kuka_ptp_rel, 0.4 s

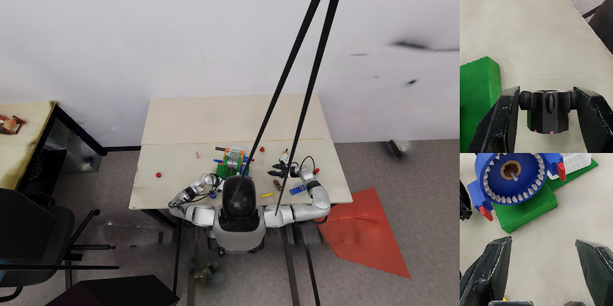R joints -35 -95 41 -5 81 16 51, 272 -176 139, 31 78 -55, 81 -52 -29, 48. L joints -27 55 -37 -22 -8 4 -61, 193 25 52, -10 -76 -64, -88 36 -29, 39. Camera -179 24 1119, 49 2 -87, 1 -100 -1

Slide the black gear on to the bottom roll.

R: GRIP(47.9)
L: PTP_REL {A1 5.13, A2 11.07, A3 10.83, A4 4.09, A5 -6.79, A6 -11.99, A7 -4.43}
L: GRIP(0.0)
